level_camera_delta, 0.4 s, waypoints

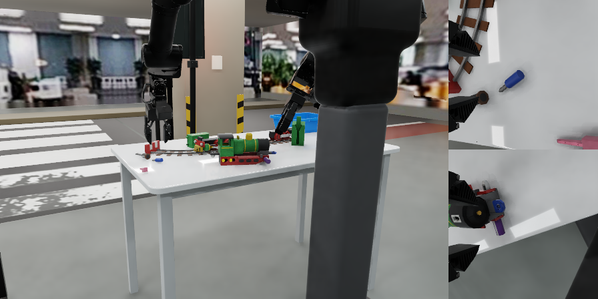R 219 225 1249, -44 80 -42, 14 -39 -91, 49. L -254 262 1245, -11 93 36, -93 3 -37, 49. Camera 344, 0 23 97, 100 0 0

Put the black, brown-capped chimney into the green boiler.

R500500500500500500501 L465502507506465504499
